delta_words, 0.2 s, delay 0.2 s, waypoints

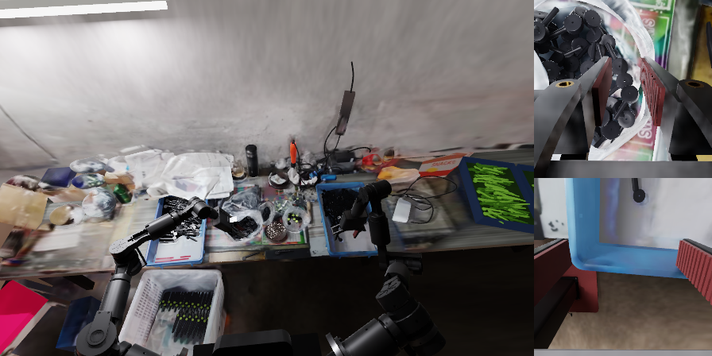R 344 1144 582, -1 100 2, 99 1 11, 86. L -165 1228 664, 47 88 9, 18 0 -98, 26. Camera 1290, -2 77 64, 100 2 0

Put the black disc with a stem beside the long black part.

R right 2 down 1 near 2 tipaway 0 L down 10 near 1 tipnear 1 open 1
